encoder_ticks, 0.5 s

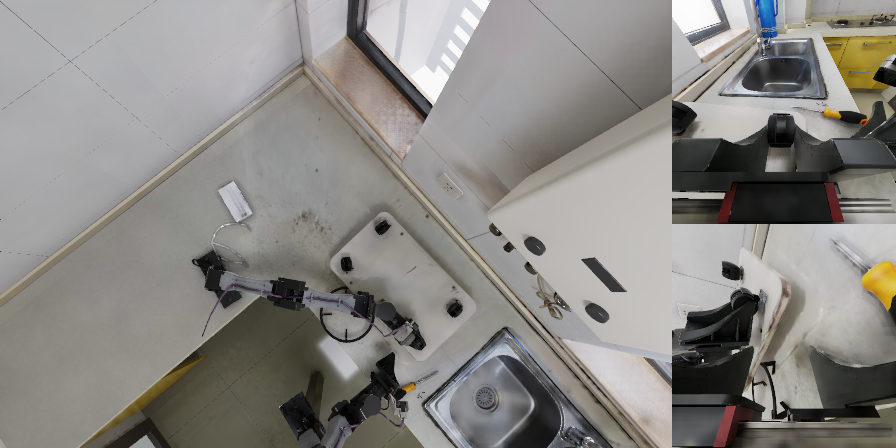R joints 2 85 17 48 1 63, 365 -271 77, 94 1 -35, -31 -47 -83, 87. L joints -43 163 139 22 33 4, 477 -260 114, 24 -97 -3, -97 -24 -5, 34. Camera 343 46 1491, 9 13 -99, 84 -55 0
2070,3018,2237,2594,2064,2762,87,1559,3907,3631,2301,2420,2095,34

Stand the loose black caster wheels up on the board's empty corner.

2070,3018,2237,2594,2064,2762,87,1558,3903,3614,2318,2414,2095,58
